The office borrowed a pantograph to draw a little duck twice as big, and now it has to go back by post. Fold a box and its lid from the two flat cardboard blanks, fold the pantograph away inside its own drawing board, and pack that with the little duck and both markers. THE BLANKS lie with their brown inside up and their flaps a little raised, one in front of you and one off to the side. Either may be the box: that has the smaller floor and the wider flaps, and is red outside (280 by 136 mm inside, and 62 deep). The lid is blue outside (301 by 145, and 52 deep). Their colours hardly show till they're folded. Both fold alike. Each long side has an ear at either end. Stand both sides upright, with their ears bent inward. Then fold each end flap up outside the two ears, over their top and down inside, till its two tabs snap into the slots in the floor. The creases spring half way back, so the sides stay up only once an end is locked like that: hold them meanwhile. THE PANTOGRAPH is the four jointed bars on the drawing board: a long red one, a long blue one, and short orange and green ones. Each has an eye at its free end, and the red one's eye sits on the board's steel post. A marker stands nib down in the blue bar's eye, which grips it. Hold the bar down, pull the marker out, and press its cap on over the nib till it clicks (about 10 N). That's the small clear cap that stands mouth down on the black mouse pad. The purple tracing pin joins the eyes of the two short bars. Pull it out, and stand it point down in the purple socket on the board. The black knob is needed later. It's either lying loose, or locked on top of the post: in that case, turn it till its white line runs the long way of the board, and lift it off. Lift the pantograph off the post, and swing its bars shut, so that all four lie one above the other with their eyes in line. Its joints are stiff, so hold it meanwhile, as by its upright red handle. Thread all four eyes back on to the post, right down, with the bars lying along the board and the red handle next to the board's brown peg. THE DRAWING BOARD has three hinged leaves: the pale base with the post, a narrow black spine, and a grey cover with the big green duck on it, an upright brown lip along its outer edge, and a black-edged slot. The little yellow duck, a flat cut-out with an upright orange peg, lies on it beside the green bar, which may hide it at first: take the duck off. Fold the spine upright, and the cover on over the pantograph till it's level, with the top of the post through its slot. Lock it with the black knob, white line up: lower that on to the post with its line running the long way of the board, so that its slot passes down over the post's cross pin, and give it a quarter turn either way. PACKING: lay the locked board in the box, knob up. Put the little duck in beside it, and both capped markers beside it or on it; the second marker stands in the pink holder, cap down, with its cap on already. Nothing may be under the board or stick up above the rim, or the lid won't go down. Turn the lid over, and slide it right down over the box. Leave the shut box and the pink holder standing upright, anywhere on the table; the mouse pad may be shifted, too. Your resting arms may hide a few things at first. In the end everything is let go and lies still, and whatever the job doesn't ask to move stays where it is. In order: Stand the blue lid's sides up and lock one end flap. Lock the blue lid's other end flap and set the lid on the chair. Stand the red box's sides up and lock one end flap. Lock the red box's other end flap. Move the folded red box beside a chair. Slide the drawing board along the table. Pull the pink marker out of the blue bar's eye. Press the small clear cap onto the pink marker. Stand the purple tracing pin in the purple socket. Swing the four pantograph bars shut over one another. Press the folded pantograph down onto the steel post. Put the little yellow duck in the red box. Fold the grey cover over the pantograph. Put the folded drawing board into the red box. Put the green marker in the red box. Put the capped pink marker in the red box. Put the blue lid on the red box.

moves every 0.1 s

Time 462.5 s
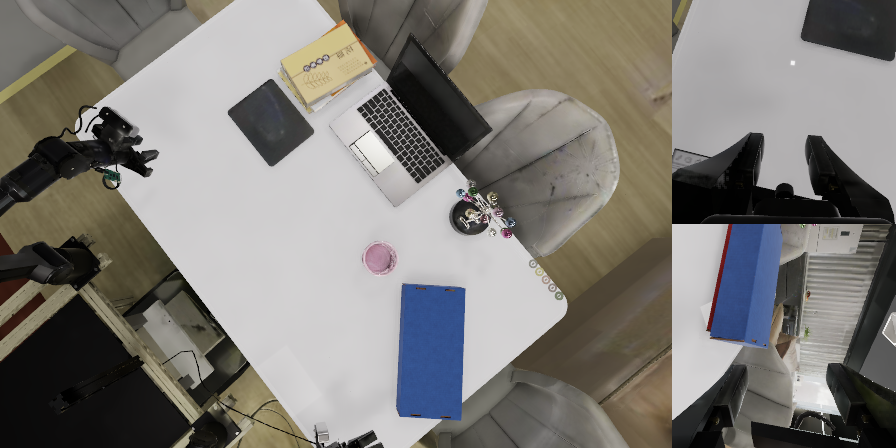C585 R528730150589516544512401512068 L392732319530589534575500434035

R501496496506502499500
R501497496506502499500
R501497496507503499500
R502497496507503499500
R501496496506502499500
R501496496506502499500
R502497496507503499500
R502496496507503499500
R501496496506502499500
done
